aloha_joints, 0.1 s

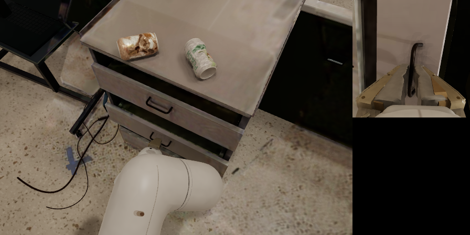R joints 8 60 43 112 -141 71 48, 637 36 377, 87 16 -46, 45 8 89, 4. Camera 279 -222 1330, 45 23 -86, 45 -89 0
[0.148, 1.039, 0.757, 1.963, -2.459, 1.240, 0.832, 0.02]

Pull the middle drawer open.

[0.140, 1.037, 0.782, 2.002, -2.453, 1.278, 0.836, 0.00]
